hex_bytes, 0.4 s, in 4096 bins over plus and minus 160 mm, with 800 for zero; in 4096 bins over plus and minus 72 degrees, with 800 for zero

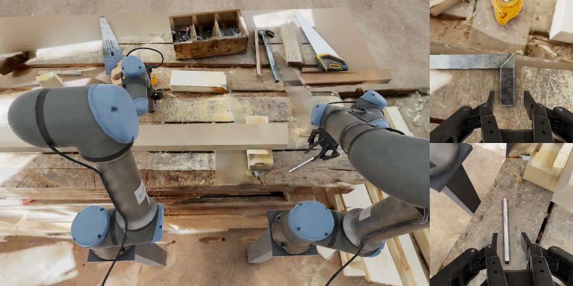R 400 932 455, -44 87 -24, -49 0 87, 37. L -283 936 721, -4 97 26, 98 0 17, 45. Camera 989, 1 88 48, 100 -1 0

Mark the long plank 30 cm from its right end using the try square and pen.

8F37E59DD800800800AF27A37FC9148047FE7F08D9
